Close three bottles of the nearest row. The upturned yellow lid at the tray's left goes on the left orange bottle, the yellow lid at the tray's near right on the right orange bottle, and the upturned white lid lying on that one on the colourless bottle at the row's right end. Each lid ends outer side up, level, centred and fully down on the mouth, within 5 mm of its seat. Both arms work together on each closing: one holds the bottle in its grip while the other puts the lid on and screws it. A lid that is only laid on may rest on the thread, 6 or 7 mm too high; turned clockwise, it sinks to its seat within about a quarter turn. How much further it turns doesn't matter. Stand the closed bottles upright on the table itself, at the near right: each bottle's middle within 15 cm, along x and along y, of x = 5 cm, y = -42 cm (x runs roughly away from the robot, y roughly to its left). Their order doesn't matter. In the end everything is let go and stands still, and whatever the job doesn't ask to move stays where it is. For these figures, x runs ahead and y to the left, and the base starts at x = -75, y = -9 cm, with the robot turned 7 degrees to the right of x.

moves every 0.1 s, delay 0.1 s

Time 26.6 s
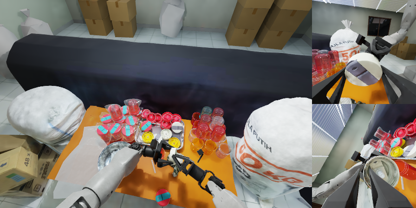C549 R520674318421494561524589539024e601645187 L523682320596482477476493403081e430643244 E500549

hold
R515499497
R529497495500500499500
R539498492
R526500494
R522508497502501495540
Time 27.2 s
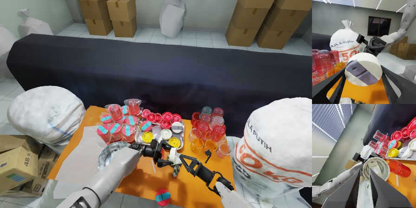C549 R530673316421495561525589539024e606643185 L523682320596482477476493403081e430643244 E500549

R526513499504503492540 Le495498506
R533515500505504491540 Le495497506
R538520501505504489532 L498503500502502505490
R537522502506504488521 L497502502503502510490
